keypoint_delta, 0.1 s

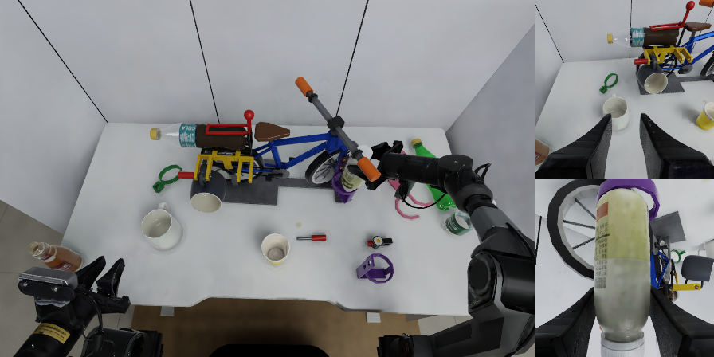R 218 642 409, -66 56 51, -60 1 -80, 52. L -296 557 134, 13 48 87, 99 0 -14, 29. Camera 850, -1 87 49, 100 1 0

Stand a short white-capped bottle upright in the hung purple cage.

R493494498489496491505496511 L500500500504500499495500500
